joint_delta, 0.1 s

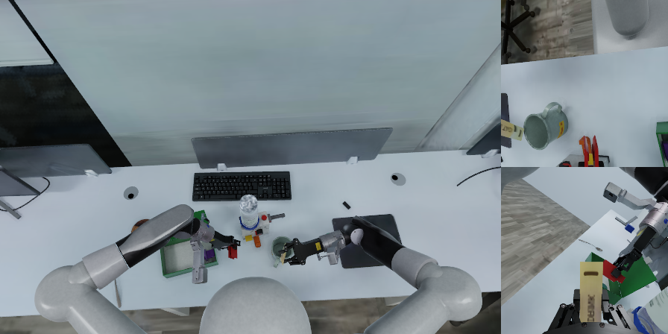R joints 92 61 -131 -91 55 -66 44, 304 -108 193, -23 97 -9, 82 24 51, 26. L joints -100 49 108 -104 3 -38 -47, 353 74 165, -9 -50 -86, 0 86 -50, 16. Camera 55 -5 1252, 50 0 -87, -4 -100 -2

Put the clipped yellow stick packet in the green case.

R485549553445304531375475 L500500500500500500500484
